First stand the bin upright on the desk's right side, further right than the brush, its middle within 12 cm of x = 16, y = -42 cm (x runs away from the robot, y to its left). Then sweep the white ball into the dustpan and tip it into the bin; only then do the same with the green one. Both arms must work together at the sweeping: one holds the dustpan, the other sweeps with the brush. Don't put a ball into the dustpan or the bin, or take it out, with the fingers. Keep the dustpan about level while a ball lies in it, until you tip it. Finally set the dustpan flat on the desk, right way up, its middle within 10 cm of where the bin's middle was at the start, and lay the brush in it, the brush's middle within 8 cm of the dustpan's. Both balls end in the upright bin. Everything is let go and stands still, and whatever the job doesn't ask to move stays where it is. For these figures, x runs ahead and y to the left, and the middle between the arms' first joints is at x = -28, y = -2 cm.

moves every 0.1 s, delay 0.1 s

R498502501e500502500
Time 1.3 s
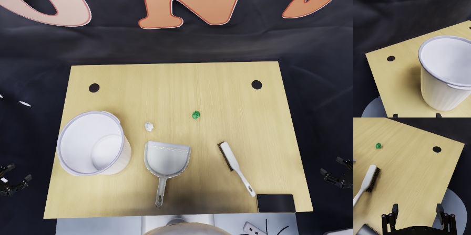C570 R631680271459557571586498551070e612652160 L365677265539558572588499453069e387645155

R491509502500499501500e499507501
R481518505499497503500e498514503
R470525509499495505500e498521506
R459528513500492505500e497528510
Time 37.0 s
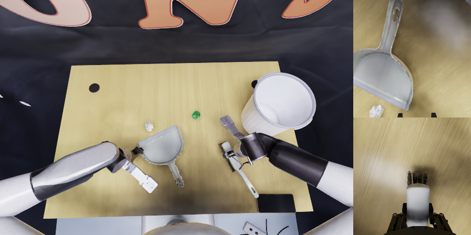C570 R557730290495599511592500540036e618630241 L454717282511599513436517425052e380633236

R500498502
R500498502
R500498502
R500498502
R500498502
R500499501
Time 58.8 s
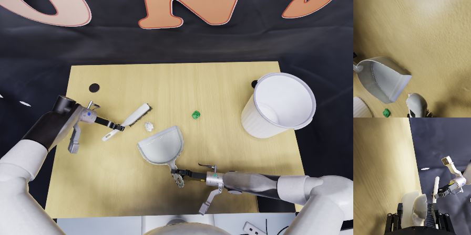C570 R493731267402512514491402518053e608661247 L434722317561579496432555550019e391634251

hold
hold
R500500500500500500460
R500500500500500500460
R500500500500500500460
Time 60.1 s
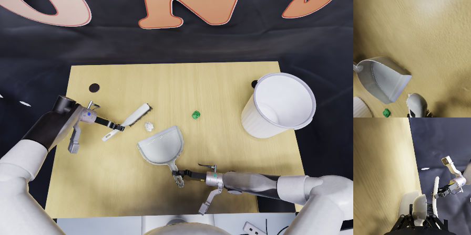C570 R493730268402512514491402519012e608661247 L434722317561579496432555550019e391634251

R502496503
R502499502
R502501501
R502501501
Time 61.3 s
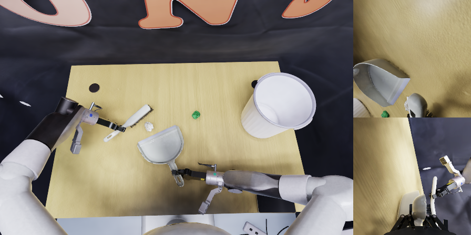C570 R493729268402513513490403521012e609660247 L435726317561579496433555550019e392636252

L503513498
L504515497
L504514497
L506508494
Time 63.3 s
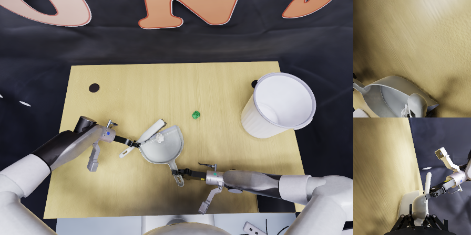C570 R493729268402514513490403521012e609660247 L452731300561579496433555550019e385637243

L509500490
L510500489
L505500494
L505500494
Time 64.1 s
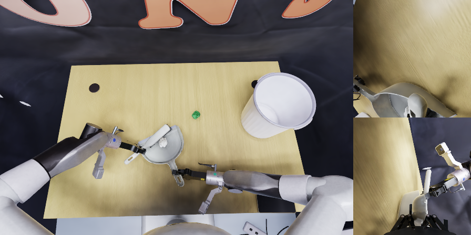C570 R493729268402514513489403521012e609660247 L459731293561579496433555550019e383637240

L505492494
L496476504
L486463515
L475457527
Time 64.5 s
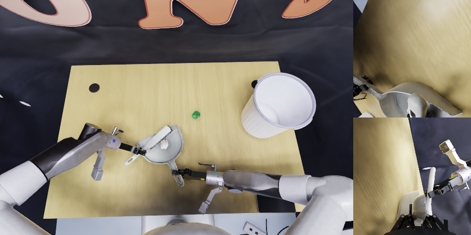C570 R493729268402514513489403521012e609660247 L459725292561579494433555549019e382635239

L468458530
L467461530
L469464529
L476473523
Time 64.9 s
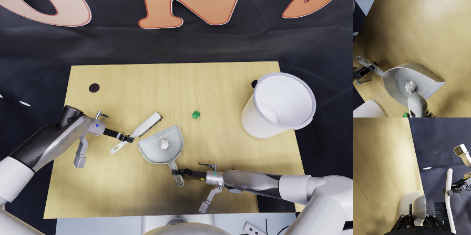C570 R493729268402514513489403521012e609660247 L447709303561579495433555550019e381629238

L481481517e506484507
L490491508e505488505
L495497505
hold
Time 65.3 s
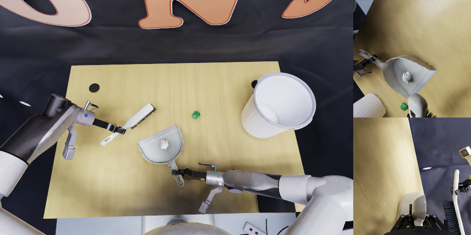C570 R493729268402514513489403521012e609660247 L441702308561579496433555550019e383624240

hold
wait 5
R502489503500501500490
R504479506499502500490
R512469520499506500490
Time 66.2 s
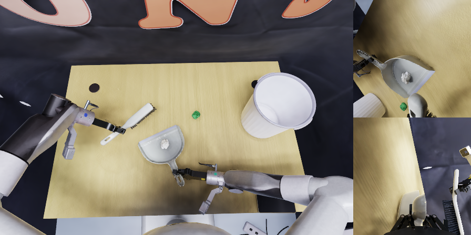C570 R494728269402515514488403522012e610658246 L441702308561579496432555550019e383624240

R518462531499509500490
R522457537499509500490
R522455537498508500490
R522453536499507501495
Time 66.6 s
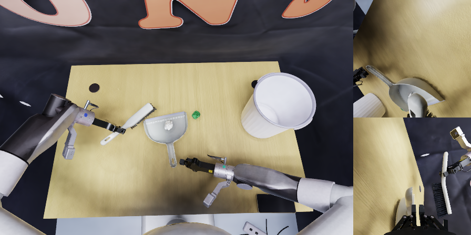C570 R504713282405519526489405529000e618648238 L441702308561579496432555550019e383624240

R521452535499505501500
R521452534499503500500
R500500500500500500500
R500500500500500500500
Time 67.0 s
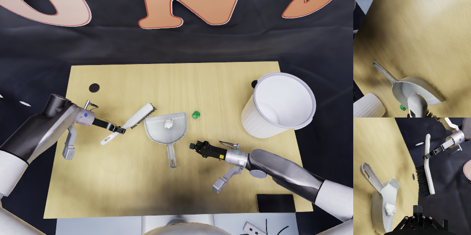C570 R510701293407519531491405530000e623641232 L441702308561579496432555550019e383624240

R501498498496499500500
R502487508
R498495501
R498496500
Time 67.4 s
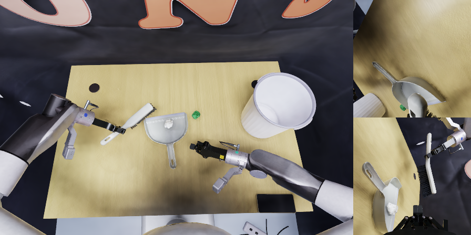C570 R511701292407521530490407534000e623641232 L441702308561579496432555550019e383624240

R498496500
R498497500
R499498500
hold
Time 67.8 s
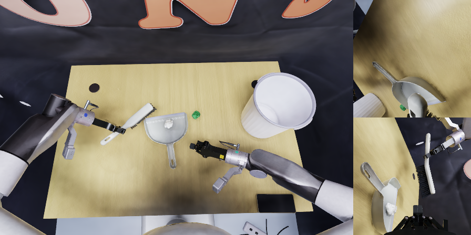C570 R511701292407520530490406534000e623641232 L441702308561579496432555550019e383624240

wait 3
R499504500e499502502
R497515501502501499500e497508506
R495531501503503498500e493516510
R491542497503503499500e490525513
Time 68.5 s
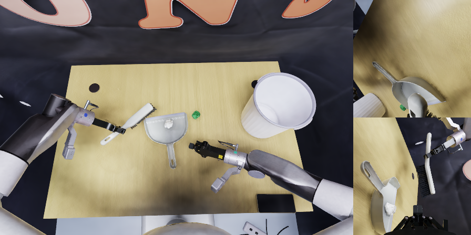C570 R509705293407520532490405530000e621645234 L441702308561579496432555550019e383624240

R487547491503503500500e488532512
R484548486503504501500e486537508
R483544480504504502500e486539503
R484538477503503503500e486537499
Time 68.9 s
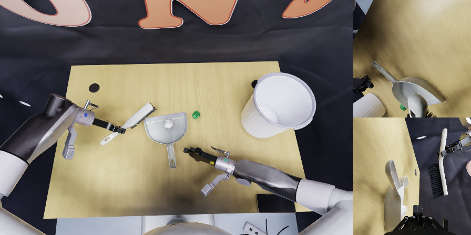C570 R504720290409516538493403523000e617655237 L441702308561579496432555550019e383624240

R487529479502503503500e489530496
R492519486e493520496
R497510493e497509498
R500504499
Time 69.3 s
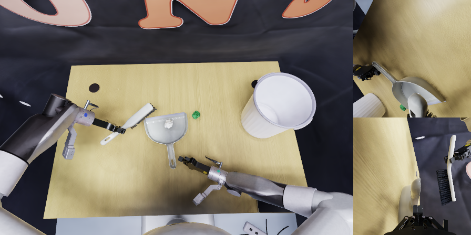C570 R499729284409511541497402520000e613666236 L441702308561579496432555550019e383624240

R501502501
R501502500
R501502500
R501502500
R501502500
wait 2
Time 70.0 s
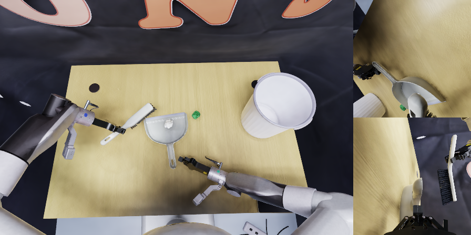C570 R500729284410512541496402520000e613666236 L441702308561579496432555550019e383624240

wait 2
R500500500500500500540
R500500500500500500540
R500500500500500500540
R500500500500500500524
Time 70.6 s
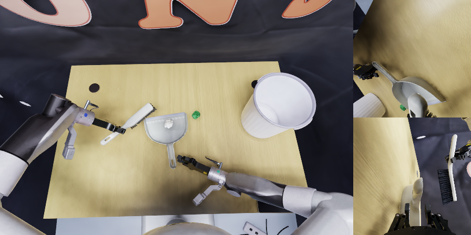C570 R500729284410512541496402520040e613666236 L441702308561579496432555550019e383624240

R500500500500500500512
hold
hold
hold
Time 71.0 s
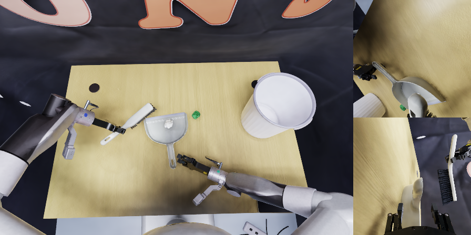C570 R500729284410512541496402520052e613666236 L441702308561579496432555550019e383624240

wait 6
R496501502
R492501504
R490500504
R491500504
R492500504
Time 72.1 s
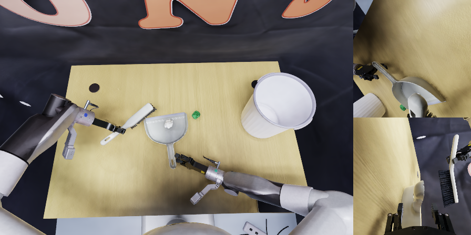C570 R497730285410512541496402520052e612667238 L441702308561579496432555550019e383624240

R492500505
R493500504
R493499504
R494499504
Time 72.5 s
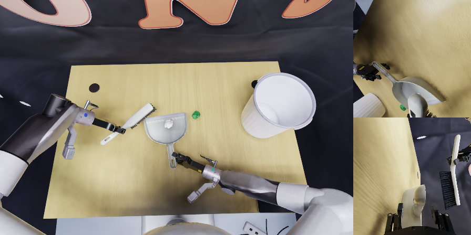C570 R494730286410512541496402521052e610669239 L441702308561579496432555550019e383624240

R495499504
R496499503
R496499503
R496499504
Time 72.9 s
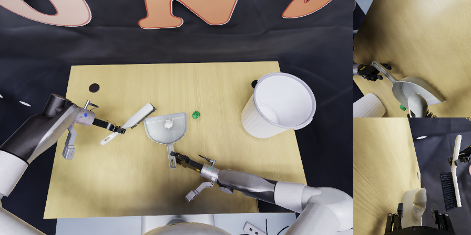C570 R492731287410512541496402521052e609670240 L441702308561579496432555550019e383624240

R495499504
R495499503
R495499503
R496499504
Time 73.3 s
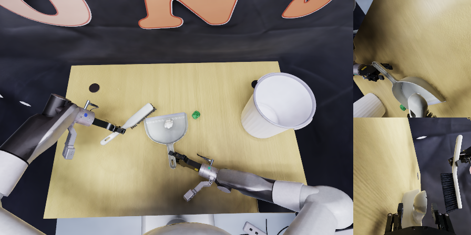C570 R490731288410512541496402521052e607671241 L441702308561579496432555550019e383624240

R496499504
R496499503
R496499503
R497499503
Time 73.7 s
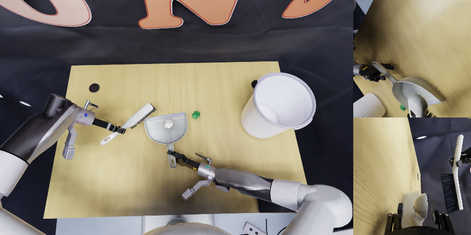C570 R489731288410512541496402521052e606671242 L441702308561579496432555550019e383624240

R499499502
hold
hold
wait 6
R500500500500500500460
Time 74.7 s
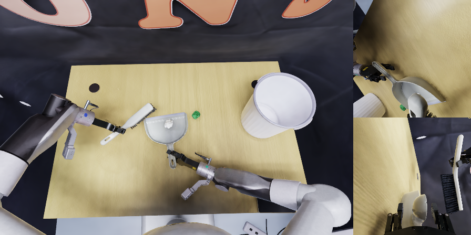C570 R488731289410512541496402520052e606671242 L441702308561579496432555550019e383624240

R500500500500500500460
R500500500500500500460
R500500500500500500478
R500500500500500500488
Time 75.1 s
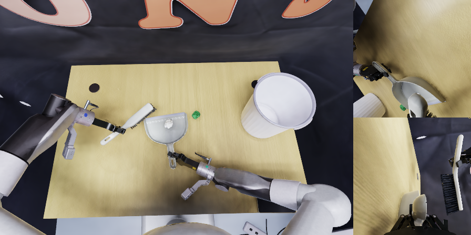C570 R488731289410512541497402520012e606671242 L441702308561579496432555550019e383624240

R500500500500500500488
R500500500500500500488
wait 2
R500492500
R500485500
R500487500
R500494500
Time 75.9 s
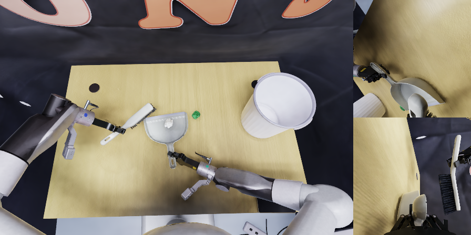C570 R488728289410512541496402520012e607670242 L441702308561579496432555550019e383624240

hold
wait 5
R502488503500502500490
R504477505500504500490
R515466513499509498490
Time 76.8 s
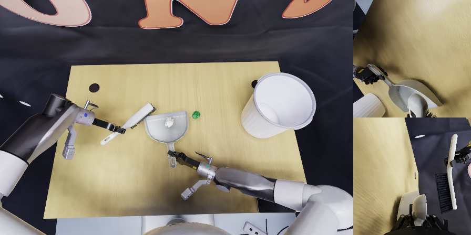C570 R489723290411512544497402521012e610667240 L441702308561579496432555550019e383624240

R524462520498515497490
R529457524498511497490
R529457523497505498490
R532454526498501498490
